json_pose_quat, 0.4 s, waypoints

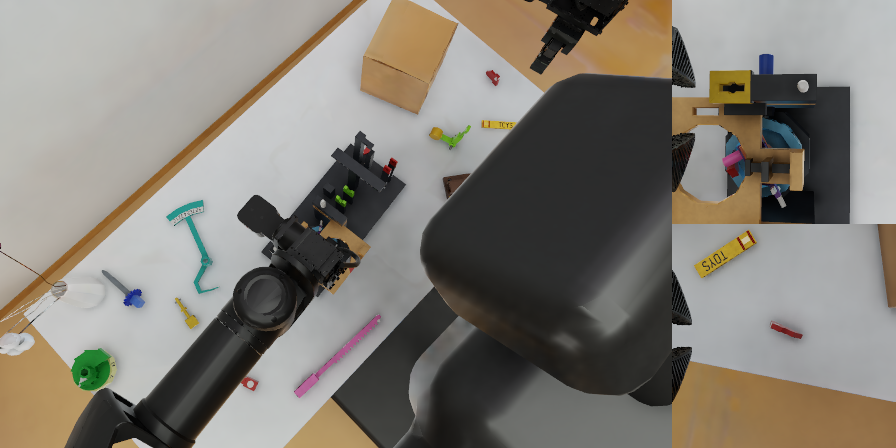R 218 -558 148, 1 -9 -100, 20 -97 9, 17. L 226 83 176, -1 1 -100, 12 -99 -1, 35. Camera 140 119 1049, 14 -14 -98, -70 -71 0
{"right": {"position": [0.218, -0.558, 0.148], "rotation": [0.048, 0.994, 0.103, 0.001], "gripper": 0.017}, "left": {"position": [0.226, 0.083, 0.176], "rotation": [0.003, -0.998, -0.061, 0.003], "gripper": 0.035}}

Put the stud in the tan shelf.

{"right": {"position": [0.288, -0.550, 0.068], "rotation": [0.005, 0.992, -0.118, 0.040], "gripper": 0.019}, "left": {"position": [0.225, 0.083, 0.177], "rotation": [0.003, -0.998, -0.062, 0.004]}}
